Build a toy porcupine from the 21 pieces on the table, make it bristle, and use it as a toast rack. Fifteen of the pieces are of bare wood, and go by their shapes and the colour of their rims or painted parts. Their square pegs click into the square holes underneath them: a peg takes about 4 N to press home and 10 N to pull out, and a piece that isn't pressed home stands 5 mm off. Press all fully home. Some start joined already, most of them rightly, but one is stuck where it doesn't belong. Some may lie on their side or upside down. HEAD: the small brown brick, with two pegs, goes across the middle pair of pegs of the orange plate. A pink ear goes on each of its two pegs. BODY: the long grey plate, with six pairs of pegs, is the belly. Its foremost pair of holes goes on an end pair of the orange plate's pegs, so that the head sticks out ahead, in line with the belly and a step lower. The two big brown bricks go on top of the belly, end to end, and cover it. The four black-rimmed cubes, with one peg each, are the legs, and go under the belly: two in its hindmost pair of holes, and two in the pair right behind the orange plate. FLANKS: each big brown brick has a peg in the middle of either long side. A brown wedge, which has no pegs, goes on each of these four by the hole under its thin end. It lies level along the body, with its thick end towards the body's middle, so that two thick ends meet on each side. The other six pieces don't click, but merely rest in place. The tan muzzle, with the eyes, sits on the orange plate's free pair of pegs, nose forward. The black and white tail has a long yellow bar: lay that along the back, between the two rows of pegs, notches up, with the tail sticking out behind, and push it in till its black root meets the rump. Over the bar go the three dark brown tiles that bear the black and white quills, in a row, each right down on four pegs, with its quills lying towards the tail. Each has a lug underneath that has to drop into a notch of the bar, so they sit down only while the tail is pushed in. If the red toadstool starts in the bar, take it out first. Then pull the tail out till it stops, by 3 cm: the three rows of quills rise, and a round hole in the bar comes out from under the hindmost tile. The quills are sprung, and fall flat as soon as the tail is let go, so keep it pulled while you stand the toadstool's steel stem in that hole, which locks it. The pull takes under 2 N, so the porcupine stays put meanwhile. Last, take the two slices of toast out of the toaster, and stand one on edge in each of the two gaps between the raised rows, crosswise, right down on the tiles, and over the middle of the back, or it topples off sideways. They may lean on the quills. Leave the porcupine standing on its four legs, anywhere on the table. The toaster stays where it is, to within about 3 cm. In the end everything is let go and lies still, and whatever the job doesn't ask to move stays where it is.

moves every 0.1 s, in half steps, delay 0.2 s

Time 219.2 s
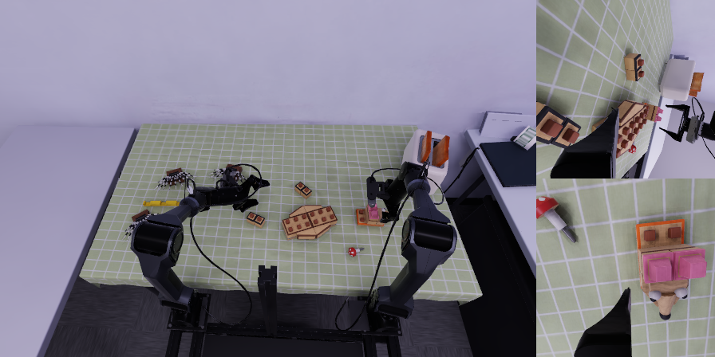C555 R593729379491600500519502598090 L494717391577549541542413526090

R420476472501546513500
R421480473501548513500
R421484476503548511500
R421486479504548510500
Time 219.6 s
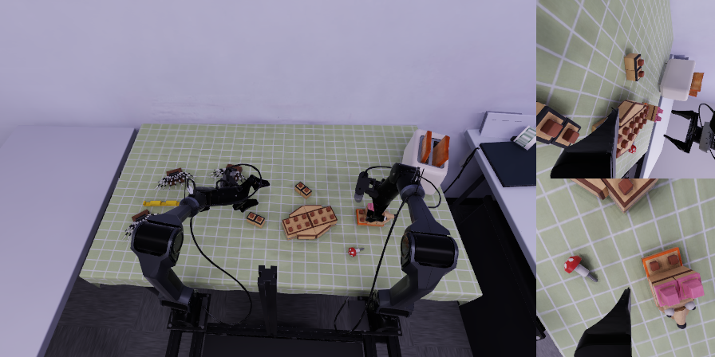C555 R581722376486599505541501591090 L494717391577549541542413526090

R420490480505548511500
R422492481507550510500
R424496482507550510500
R425500483507550510500
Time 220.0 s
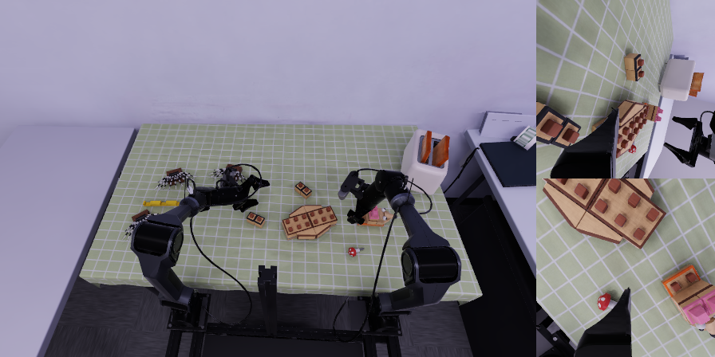C555 R567719373483598511562502579090 L494717391577549541542413526090

R428506486508550509500
R428510489508548509500
R455508494506534506500
R462512495504532504500
